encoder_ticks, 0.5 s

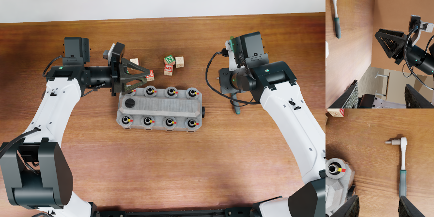R joints 12 91 80 -51 3 6, 383 -171 189, 45 5 -89, 11 -99 0, 38. L joints -2 102 77 -37 76 -33, 374 77 239, 9 -97 -21, 10 -20 97, 41. Camera 34 25 892, 35 0 -94, -3 -100 -1
2189,3089,2958,1463,2081,2115,38,2024,3205,2922,1632,2911,1673,41

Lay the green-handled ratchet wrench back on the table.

done
